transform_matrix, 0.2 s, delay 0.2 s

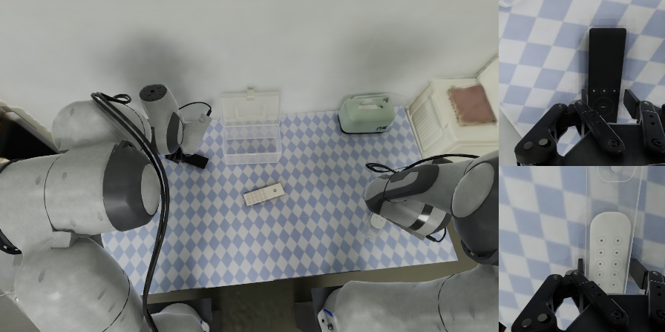R 294 -437 16, 0 -1 -100, 64 77 0, 63. L 557 227 31, -1 -3 -100, -90 44 0, 52. Camera 74 35 950, 41 -4 -91, -9 -100 0
right matrix: -0.767 0.641 -0.001 0.294 0.641 0.767 -0.006 -0.437 -0.003 -0.005 -1.000 0.016; gripper: 0.063
left matrix: -0.441 -0.898 -0.012 0.557 -0.897 0.441 -0.026 0.227 0.029 -0.001 -1.000 0.031; gripper: 0.052

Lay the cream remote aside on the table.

right matrix: -0.769 0.640 0.001 0.294 0.640 0.769 -0.004 -0.439 -0.003 -0.002 -1.000 0.016; gripper: 0.078
left matrix: -0.434 -0.901 -0.003 0.566 -0.901 0.434 -0.007 0.233 0.008 0.000 -1.000 0.017; gripper: 0.067
